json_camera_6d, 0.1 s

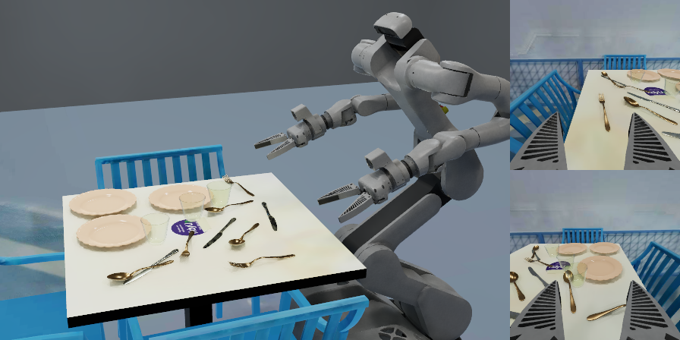R 29 -67 2121, -89 43 -18, -33 -31 89, 119. L 212 110 1668, -87 45 -17, -33 -31 89, 119. Camera 822, 0 -94 -34
{"right": {"position": [0.029, -0.067, 2.121], "rotation": [-0.325, -0.849, -0.417, -0.331, -0.311, 0.891], "gripper": 0.119}, "left": {"position": [0.212, 0.110, 1.668], "rotation": [-0.353, -0.835, -0.423, -0.332, -0.311, 0.890], "gripper": 0.119}}

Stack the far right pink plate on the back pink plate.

{"right": {"position": [0.024, -0.065, 2.121], "rotation": [-0.325, -0.849, -0.417, -0.331, -0.311, 0.891], "gripper": 0.109}, "left": {"position": [0.212, 0.110, 1.668], "rotation": [-0.353, -0.835, -0.423, -0.332, -0.311, 0.890], "gripper": 0.119}}
